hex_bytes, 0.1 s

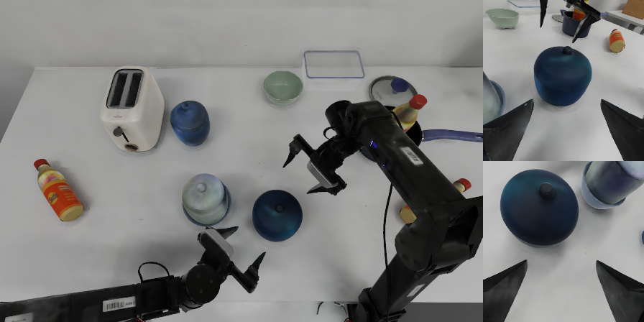R 145 643 270, -54 82 -20, -67 -28 69, 88. L 10 651 107, 67 44 60, 71 -16 -69, 88. Camera 758, -1 90 44, 100 1 0

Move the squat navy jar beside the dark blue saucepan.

8097DA7F58097EA7E80007C680A80680380D7EA000
